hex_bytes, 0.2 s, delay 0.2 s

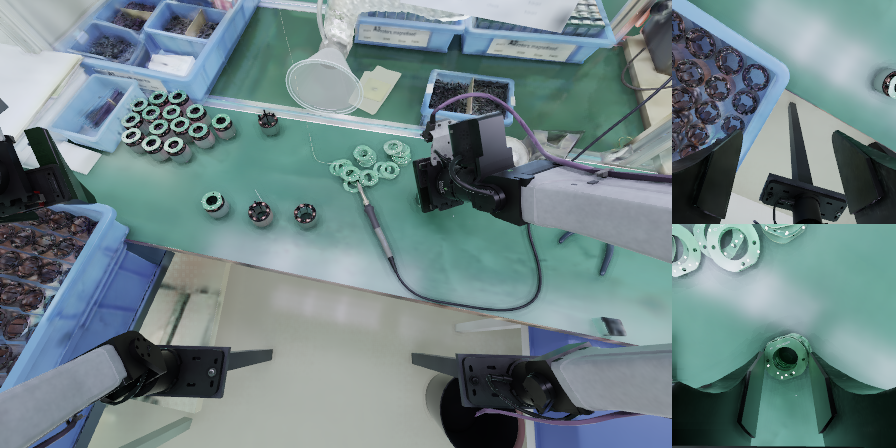R 188 524 291, -18 80 58, 95 -1 30, 42. L -439 374 198, -15 87 46, 95 0 31, 84. Camera 556, -2 92 39, 100 2 0

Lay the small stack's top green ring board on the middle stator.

8357A278F7FD80C8059F4800800800800800800061
